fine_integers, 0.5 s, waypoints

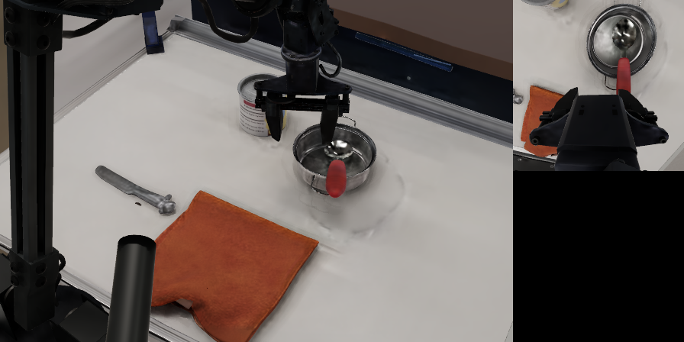R 338 -49 98, 0 -6 -100, 38 -92 5, 45. Camera -165 -297 547, 63 38 -67, 52 -85 0
33769,-4929,9762,30256,5959,-227,4494

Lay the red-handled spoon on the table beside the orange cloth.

33519,-9398,7975,30698,6294,-460,4417
